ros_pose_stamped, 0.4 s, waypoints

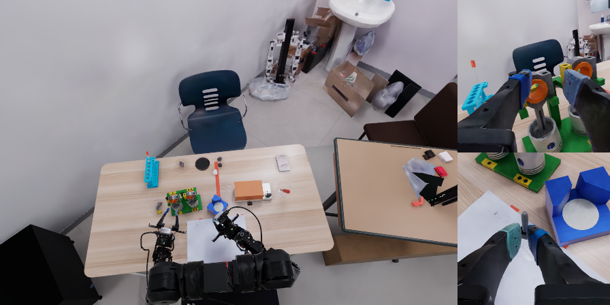R 262 24 88, 60 60 -53, 65 -75 -11, 5. L 307 208 173, 92 -31 26, -25 -94 -22, 29. Camera -42 -37 1251, 50 -3 -87, -11 -99 -2
right_pose: {position: {x: 0.2618, y: 0.0242, z: 0.0879}, orientation: {x: -0.829, y: -0.281, z: -0.434, w: 0.213}}
right_gripper: {position: 0.0053}
left_pose: {position: {x: 0.3067, y: 0.2076, z: 0.1732}, orientation: {x: 0.584, y: -0.166, z: 0.794, w: 0.037}}
left_gripper: {position: 0.0285}

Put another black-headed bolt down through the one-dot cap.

right_pose: {position: {x: 0.2528, y: -0.0075, z: 0.1351}, orientation: {x: -0.856, y: -0.216, z: -0.382, w: 0.273}}
right_gripper: {position: 0.0000}
left_pose: {position: {x: 0.2892, y: 0.1748, z: 0.1707}, orientation: {x: 0.559, y: -0.260, z: 0.787, w: 0.010}}
left_gripper: {position: 0.0293}
